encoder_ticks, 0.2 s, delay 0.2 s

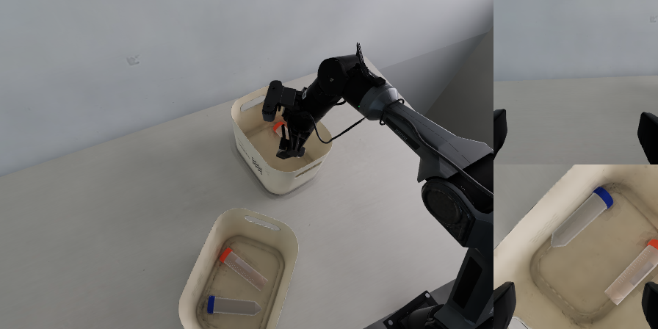R joints 0 116 -102 14 67 -51, 464 -253 169, 24 21 -95, 72 -69 4, 95. L joints -2 2 -8 0 16 7, 182 295 265, 99 -3 -10, -4 -99 -10, 99. Camera 146 29 754, 44 -25 -86, -49 -87 0
2045,3367,892,2211,2810,1468,95,2023,2065,1957,2043,2229,2124,99

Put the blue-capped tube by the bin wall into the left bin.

2032,3473,822,2250,2792,1308,96,2023,2065,1957,2043,2229,2124,99
